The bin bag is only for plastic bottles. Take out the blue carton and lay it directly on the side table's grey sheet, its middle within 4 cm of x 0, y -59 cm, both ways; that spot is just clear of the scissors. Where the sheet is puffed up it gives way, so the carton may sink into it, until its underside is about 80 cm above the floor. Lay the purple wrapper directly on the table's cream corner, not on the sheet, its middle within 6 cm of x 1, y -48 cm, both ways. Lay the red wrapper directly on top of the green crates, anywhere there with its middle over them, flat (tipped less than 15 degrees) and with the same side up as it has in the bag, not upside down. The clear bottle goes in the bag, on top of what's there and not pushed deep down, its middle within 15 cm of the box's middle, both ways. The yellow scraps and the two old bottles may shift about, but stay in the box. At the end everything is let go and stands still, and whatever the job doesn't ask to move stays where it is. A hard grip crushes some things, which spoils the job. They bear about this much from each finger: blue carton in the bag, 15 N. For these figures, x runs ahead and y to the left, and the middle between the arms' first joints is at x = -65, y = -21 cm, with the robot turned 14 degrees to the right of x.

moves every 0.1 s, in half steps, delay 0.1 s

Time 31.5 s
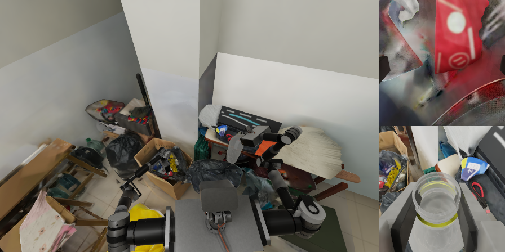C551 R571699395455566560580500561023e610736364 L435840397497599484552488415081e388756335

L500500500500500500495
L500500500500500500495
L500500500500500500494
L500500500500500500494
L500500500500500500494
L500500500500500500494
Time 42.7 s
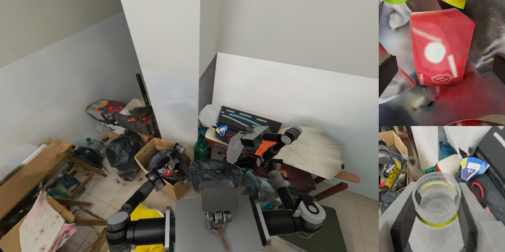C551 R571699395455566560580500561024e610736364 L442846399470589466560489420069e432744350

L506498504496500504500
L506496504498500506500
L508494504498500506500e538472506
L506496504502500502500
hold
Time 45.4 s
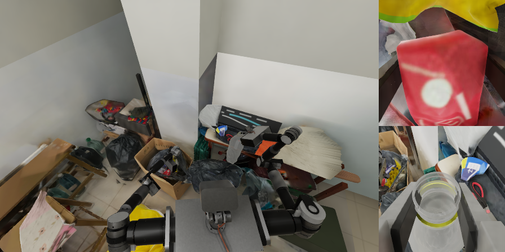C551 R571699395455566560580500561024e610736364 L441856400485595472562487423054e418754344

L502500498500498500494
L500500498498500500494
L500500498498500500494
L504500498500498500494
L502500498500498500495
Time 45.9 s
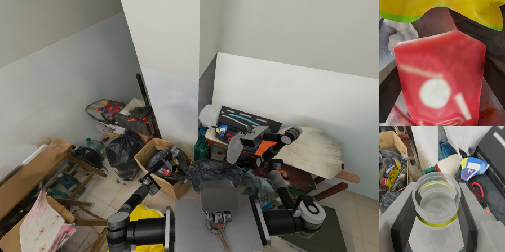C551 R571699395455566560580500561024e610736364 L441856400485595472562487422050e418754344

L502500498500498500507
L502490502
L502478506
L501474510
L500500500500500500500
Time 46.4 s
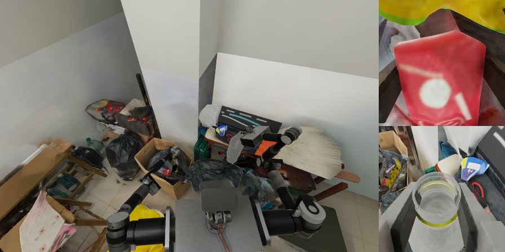C551 R571699395455566560580500561024e610736364 L440854399484594471563487423050e419754345

L500500500500500500500
L504490494
L502494502
hold
hold
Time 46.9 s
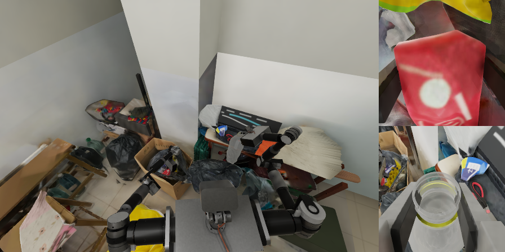C551 R571699395455566560580500561024e610736364 L441854399484594471563486423050e418754345

hold
L504488498
L510478497
L508484496
L504482500
L502476504
L504474506
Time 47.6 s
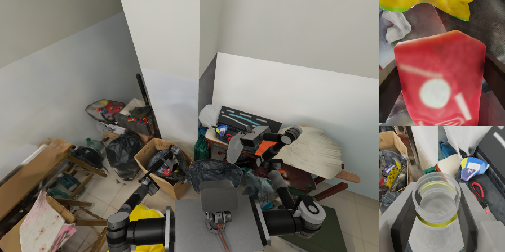C551 R571699395455566560580500561024e610736364 L443848399485594471562486423050e417754344

L504472506
L504472506
L504472506
L504472506
L504478506
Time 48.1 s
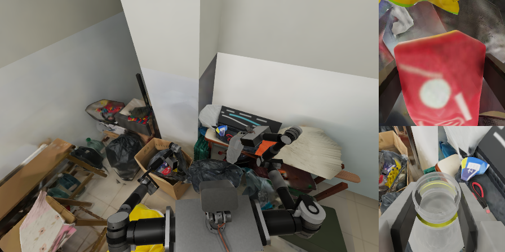C551 R571699395455566560580500561024e610736364 L444841400485594471562486423050e415753345

L502490504
hold
hold
hold
L523466523508496498500e500488508
L570392570522490491500e503464526
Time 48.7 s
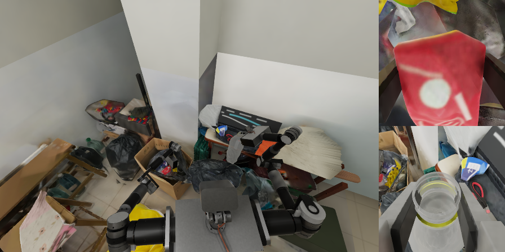C551 R571699395455566560580500561024e610736364 L445838403485595472564488424050e415750347

L603334596533486486500e506442538
L586354573527490487500e504450532
L538432530512496495500e501476514
L510488507
hold
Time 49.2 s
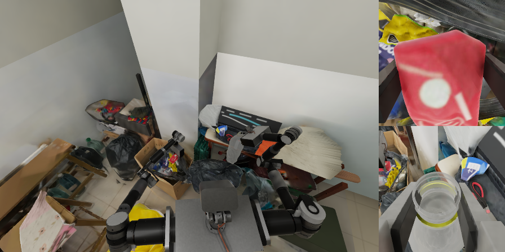C551 R571699395455566560580500561024e610736364 L462811417495599489569495427050e416742352

hold
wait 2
L512500509502498498500e504498502
L546500532512494493500e518492505
L589496563523488485500e536486510
L624488585529484478500e551476513
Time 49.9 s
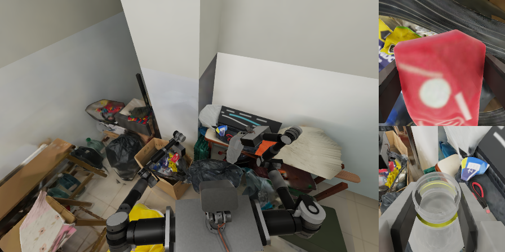C551 R571699395455566560580500561024e610736364 L468812422499600495571497430050e419741353

L647474596534482472500e559470513
L655460596536482470500e563468511
L652448588534484470500e564466509
L634446573528488471500e558468507
L603452554521490477500e546474504
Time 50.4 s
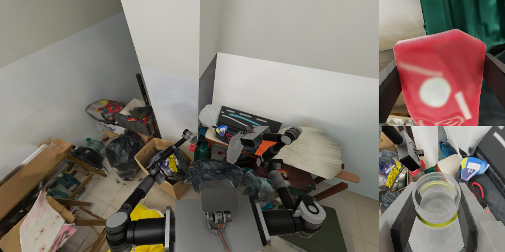C551 R571699395455566560580500561024e610736364 L507803446524593527581496442050e433734356

L562468531513494487500e528484503
L525488511504498496500e512492501
L504498502
L500498500
hold
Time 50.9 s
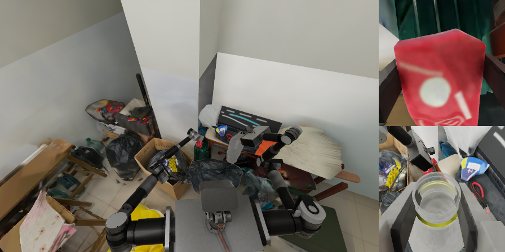C551 R571699395455566560580500561024e610736364 L518798452530589535583494444050e439731356

hold
L502512502
L504522506
L504528506
L504528504
L504526504
L504528506
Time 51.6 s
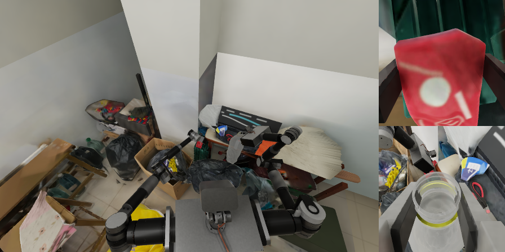C551 R571699395455566560580500561024e610736364 L518804454530589535583494444050e442730356

L504520504
L502516500
L500522500
L500500500500500500500
L500500500
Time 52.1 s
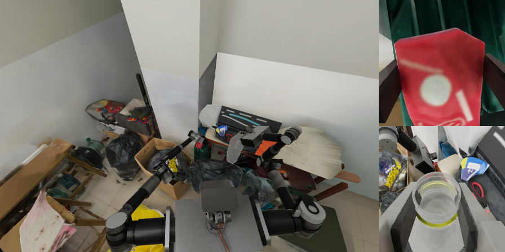C551 R571699395455566560580500561024e610736364 L518807455530589536582495443048e445729355

L504498500500500500507
L500492500
L500496500500500500507
L500500500
hold
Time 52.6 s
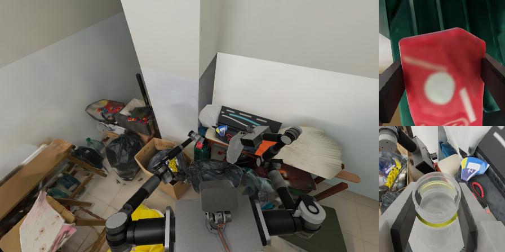C551 R571699395455566560580500561024e610736364 L519807455530589535582495443046e445730355

hold
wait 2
L500504500
L500508500
L500508500500500500520
L500502500500500500520
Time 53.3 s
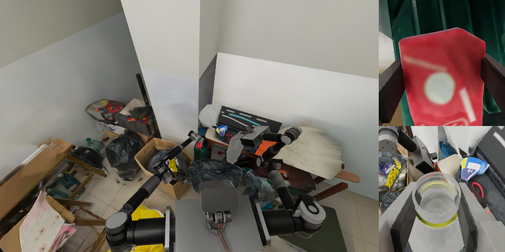C551 R571699395455566560580500561024e610736364 L519808455530589536582495443053e445729355

L500500500500500500506
hold
hold
hold
L496490496
L494478492
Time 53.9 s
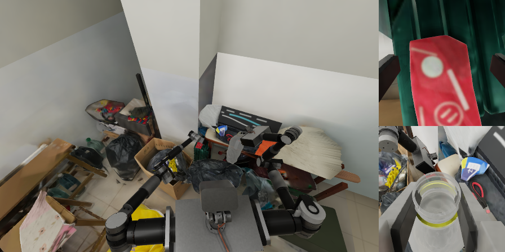C551 R571699395455566560580500561024e610736364 L519807454530589535582495443066e444730355

L492474492
L490476491
L490476491
L490476493
L490476493
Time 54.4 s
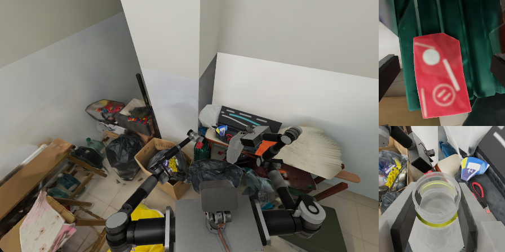C551 R571699395455566560580500561024e610736364 L517801452530589535582495443066e439732356

L492476492
L488478491500500500495
L484478491500500500495
L482480493500500500494
L482480493500500500494
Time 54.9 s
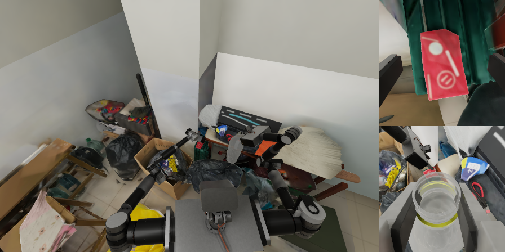C551 R571699395455566560580500561024e610736364 L513794450530589536582495443060e433734356

L482478491500500500494
L484478491500500498494e482514495
L482480493500500498494e482514495
L484484493500500500494
L492490496500500500494
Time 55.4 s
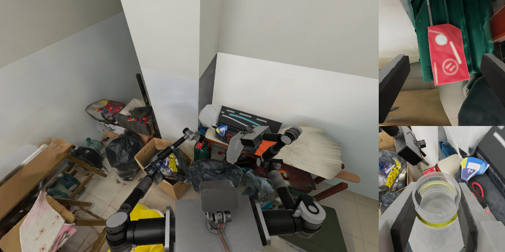C551 R571699395455566560580500561024e610736364 L509789448530588535582495443049e428736356

L498498498500500500494
L500500500500500500494
L500500500500500500494
L500500500500500500494
L500500500500500500494
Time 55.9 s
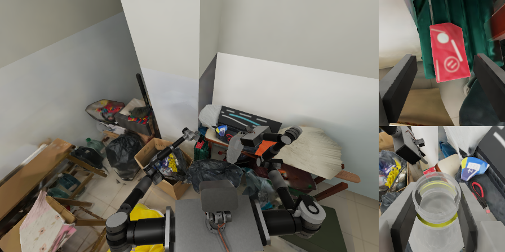C551 R571699395455566560580500561024e610736364 L509788448530588536582495443040e427736356

L500500500500500500494
L500500500500500500494
L500500500500500500494
L500500500500500500494
L500500500500500500494
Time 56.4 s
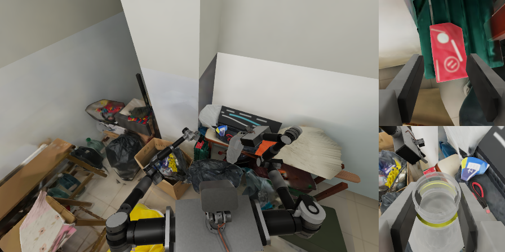C551 R571699395455566560580500561024e610736364 L509788448530588536582495443029e427736356

L500500500500500500494
L500500500500500500494
L500500500500500500494
L500500500500500500494
L500500500500500500494
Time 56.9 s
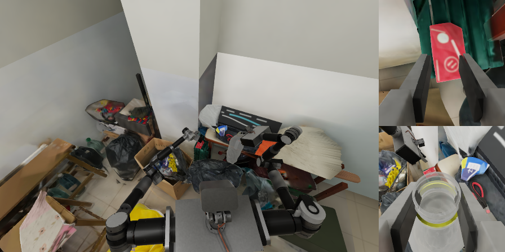C551 R571699395455566560580500561024e610736364 L509788448530588536582495443019e427736356

L500500500500500500494
L500500500500500500494
L500500500500500500495
L500500500500500500495
L500500500500500500495
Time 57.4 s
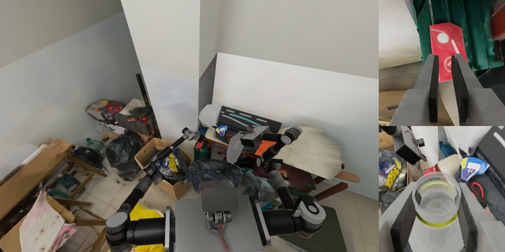C551 R571699395455566560580500561024e610736364 L509788448530588536582495443007e427736356

L500500500500500500495
hold
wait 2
L468520500498498500507e480518493
L388568494496490502500e431558470
L301616477492480504500e379596440
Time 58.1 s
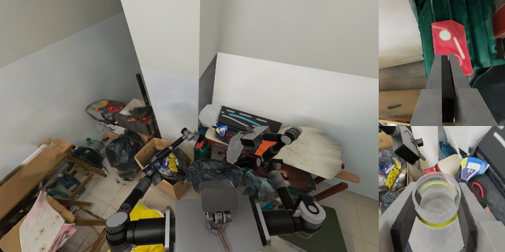C551 R571699395455566560580500561024e610736364 L500793447530589536583494445000e420741351

L248638459492476508500e354606412
L258618447493478512500e365586405
L334576455495486510500e410550431
L431532478498494504500e464520470
L488506495
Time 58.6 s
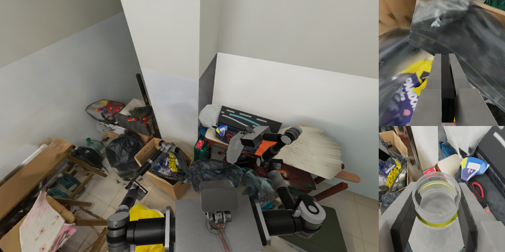C551 R571699395455566560580500561024e610736364 L453817438518592534591498459000e395758336

hold
hold
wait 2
L478544495e495514484
L437626479500496504500e486540453
L426648466498494508500e487544445
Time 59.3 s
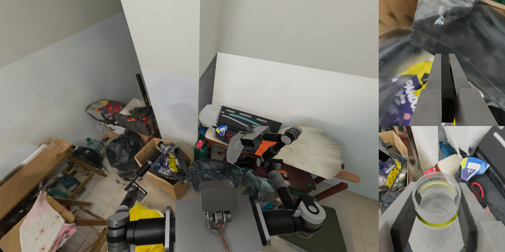C551 R571699395455566560580500561024e610736364 L448827437517592536591499459000e394761333

L459582474496498506500e495524472
L490518491
hold
hold
hold
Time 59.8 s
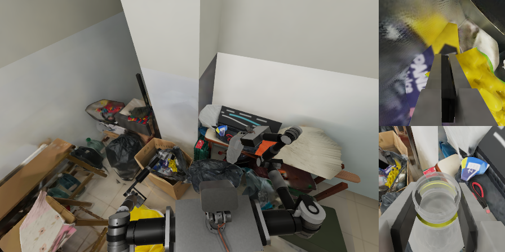C551 R571699395455566560580500561024e610736364 L442839433514593534592501460000e393765328

hold
L500512504
L501522510
L503526510
L503526510
L501526510
L503526510
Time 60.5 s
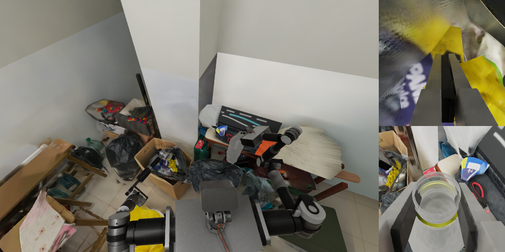C551 R571699395455566560580500561024e610736364 L443844436514593534592500460000e395765329

L503526510
L502516506
L505508490
L509506478
L511508473
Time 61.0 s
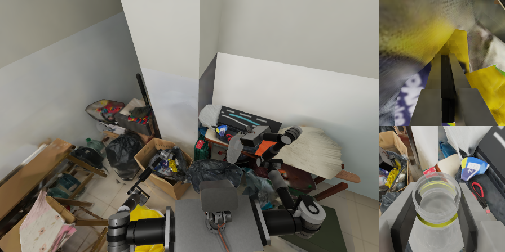C551 R571699395455566560580500561024e610736364 L444848437514593535592501460000e398766329

L511510473
L511508473
L511508473
L509508474
L507506480
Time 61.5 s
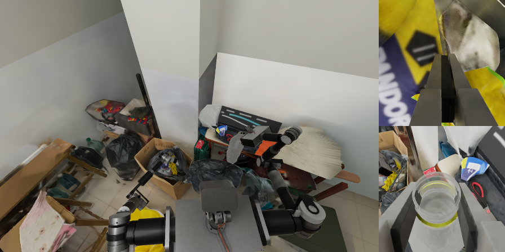C551 R571699395455566560580500561024e610736364 L447850430514593535592500460000e397769324

L507506480
L509508476
L511508473
L511508473
L511508473
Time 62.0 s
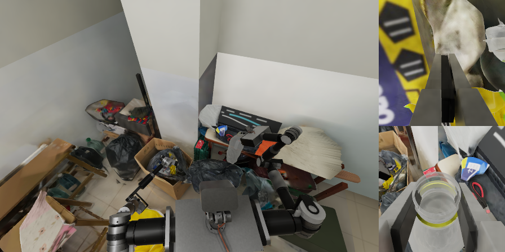C551 R571699395455566560580500561024e610736364 L449852423514593535592501460000e396772320

L511508473
L509508472
L507506480
L496496494496502502500
L484486503494504504500
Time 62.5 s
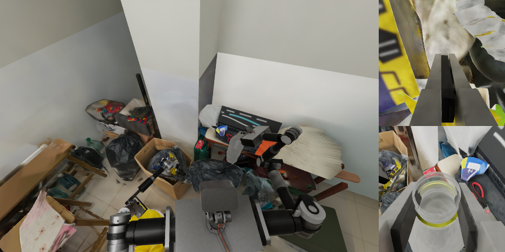C551 R571699395455566560580500561024e610736364 L451852418514593534592500460000e395774317

L480480509494504504500
L480478509494504504500
L486484507496504504500
L486484507496504504500
L482482507494506504500
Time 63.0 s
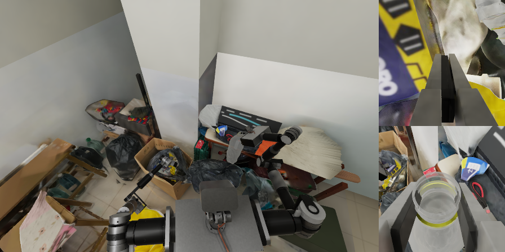C551 R571699395455566560580500561024e610736364 L447848419512595528590501456000e393770322

L481478511494506504500
L479478511494504504500
L484484507
L485488509496504504500
L483492511494504504500
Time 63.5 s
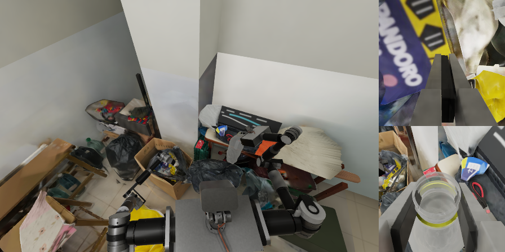C551 R571699395455566560580500561024e610736364 L442844421510597522588502453000e392766326

L483492515496504504500
L485494511496504504500
L487492509
L487492509498502502500
L490496505498502502500
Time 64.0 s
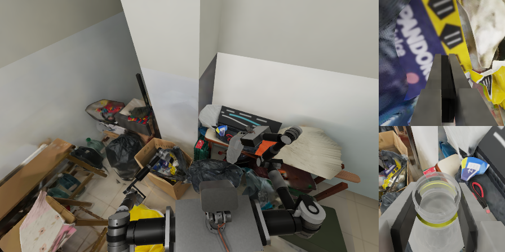C551 R571699395455566560580500561024e610736364 L438843424508598518586502449000e392762331

L492496506496502502500
L492496506
L492494508498502502500
L494498506
L494498506498502502500
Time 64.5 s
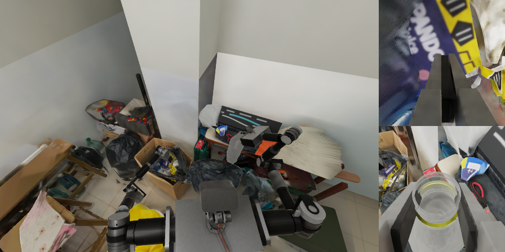C551 R571699395455566560580500561024e610736364 L435842425506599515585502448000e393760333

L494496504
L496496504
L496498504498502502500
L494498504
L496496504
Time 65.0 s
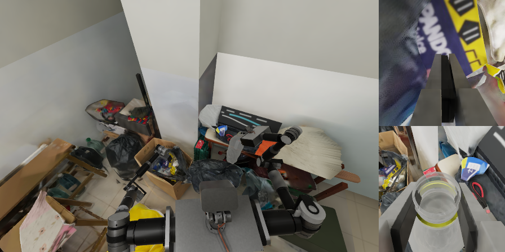C551 R571699395455566560580500561024e610736364 L434841426506599514585503447000e393759335

L496498502
L498500502498502500500
L498498504
L496498504
L496498504500500502500
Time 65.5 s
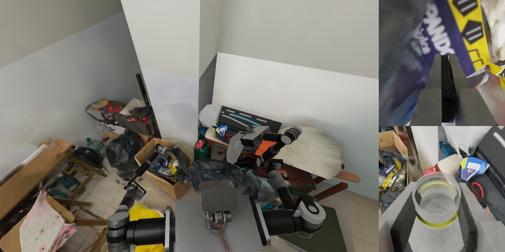C551 R571699395455566560580500561024e610736364 L433841427506599513584502446000e393758336

L496498502
L496498502498502502500
L496498502
L498498504
hold
